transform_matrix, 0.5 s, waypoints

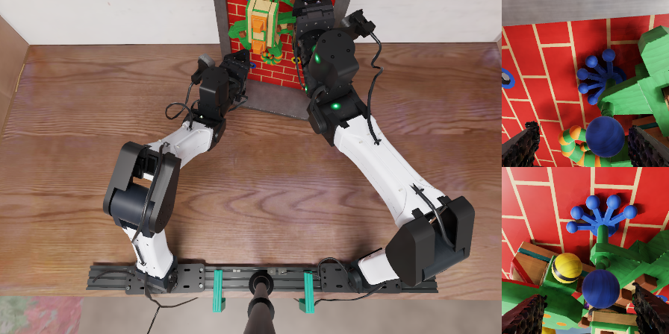R 500 -80 424, 99 11 11, 12 -7 -99, 56. L 537 45 196, 91 -37 -19, 15 -16 98, 55. Camera 0 21 873, 34 1 -94, 0 -100 -1
right matrix: 0.101 0.120 0.988 0.500 -0.992 -0.070 0.110 -0.080 0.082 -0.990 0.112 0.424; gripper: 0.056
left matrix: 0.391 0.145 0.909 0.537 0.916 -0.157 -0.369 0.045 0.089 0.977 -0.194 0.196; gripper: 0.055

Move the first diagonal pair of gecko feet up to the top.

right matrix: 0.082 0.096 0.992 0.511 -0.993 -0.072 0.089 -0.085 0.079 -0.993 0.090 0.419; gripper: 0.055
left matrix: 0.391 0.121 0.912 0.544 0.916 -0.147 -0.373 0.042 0.089 0.982 -0.169 0.206
